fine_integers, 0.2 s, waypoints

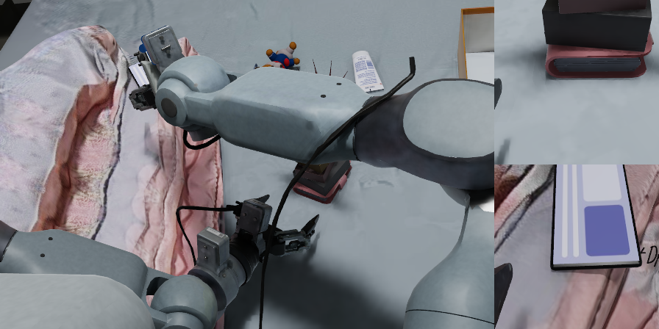R 678 201 215, 67 51 -55, 57 -82 -6, 86. L 526 -21 45, 84 -40 -36, -43 -90 0, 101. Camera -18 -202 850, 60 26 -76, 13 -96 -23
67773,20067,21514,-23970,-7099,-12639,8588,52564,-2068,4540,23481,-5316,16093,10058

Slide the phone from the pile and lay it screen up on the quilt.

done
